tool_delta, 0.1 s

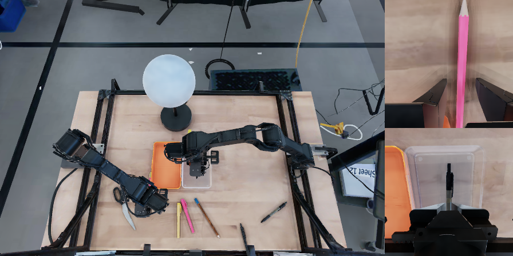R 14 981 287, 5 100 1, 100 -5 -3, 10. L -196 1020 145, -3 100 3, -100 -3 3, 29. Camera 1033, -1 91 41, 100 1 0

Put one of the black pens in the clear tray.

R500497526501500499491 L500500500500500500499
